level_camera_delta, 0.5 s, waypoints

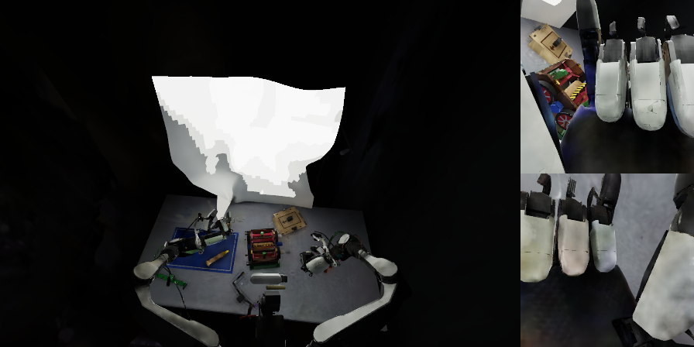R 240 1143 432, 1 92 39, 70 -28 66, 55, tips 42 112 71, 46 32 78, 26 76 6, 41 75 -7, 54 72 -21. L -170 937 546, 24 30 92, 97 -6 -23, 45, tips 44 -106 70, 44 -35 72, 25 -71 7, 30 -78 -18, 50 -69 -22. Camera 1209, 0 77 64, 100 -1 0

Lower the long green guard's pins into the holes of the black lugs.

R546505490455555504506t500500500i500501500 L386467543483448454497t500499500i500501500r500500500
